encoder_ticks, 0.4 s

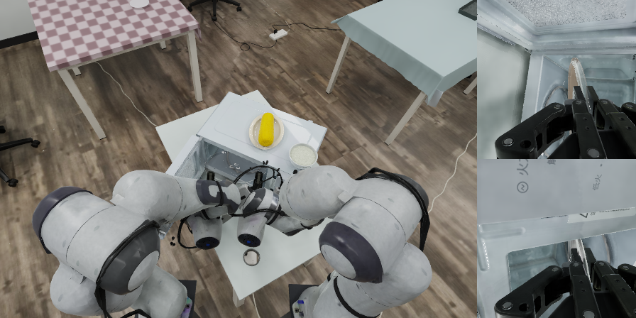R joints 50 0 -7 -156 -118 128 66, 446 -51 152, 91 -12 -40, -39 6 -92, 9. L joints -26 -12 -3 -167 135 133 -68, 432 140 161, 91 9 -41, 42 -6 91, 9. Camera -135 28 1129, 56 1 -83, 4 -100 2
2615,2049,1964,275,709,3499,2799,9,1751,1914,2008,145,3589,3565,1280,9

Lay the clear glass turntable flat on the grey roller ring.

2611,2040,1965,265,704,3506,2799,28,1751,1905,2009,142,3586,3561,1281,0
